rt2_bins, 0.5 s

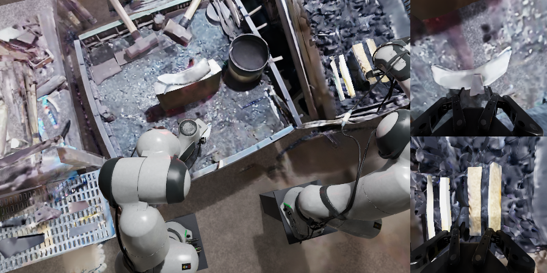R 465 -758 278, 15 -6 -99, -1 -100 6, 52. L 408 108 44, -1 1 -100, -23 -97 -1, 66. Camera 198 92 1304, 18 -5 -98, -25 -97 0

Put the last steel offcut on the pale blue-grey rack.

0 128 128 129 128 128 128 107 128 128 127 128 128 128 69
